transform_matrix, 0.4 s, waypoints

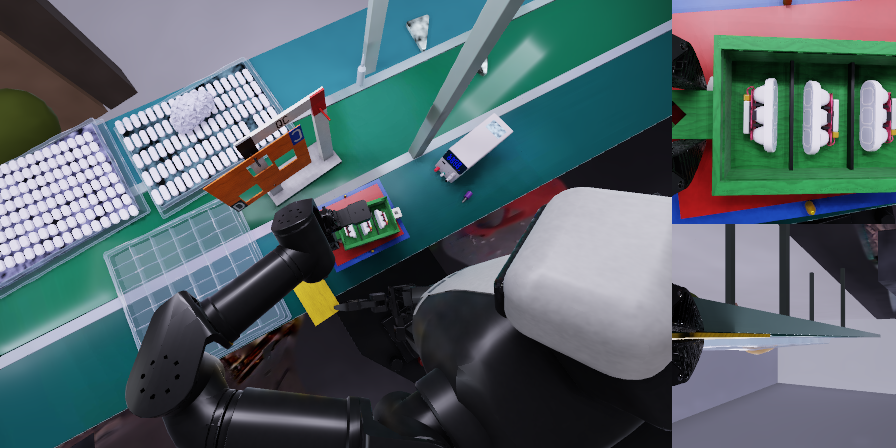R 137 244 1, 43 90 0, 0 0 100, 4. L 335 137 132, -5 -19 -98, -97 24 0, 38. Camera 227 192 927, 16 -10 -98, -53 -85 0
right matrix: -0.902 -0.001 0.432 0.137 0.432 0.003 0.902 0.244 -0.002 1.000 -0.003 0.001; gripper: 0.004
left matrix: -0.234 -0.971 -0.047 0.335 -0.952 0.238 -0.194 0.137 0.200 -0.001 -0.980 0.132; gripper: 0.038

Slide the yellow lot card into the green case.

right matrix: -0.902 0.000 0.433 0.135 0.433 0.003 0.902 0.245 -0.001 1.000 -0.003 0.014; gripper: 0.000
left matrix: -0.233 -0.971 -0.046 0.334 -0.952 0.238 -0.195 0.137 0.200 -0.001 -0.980 0.132; gripper: 0.000
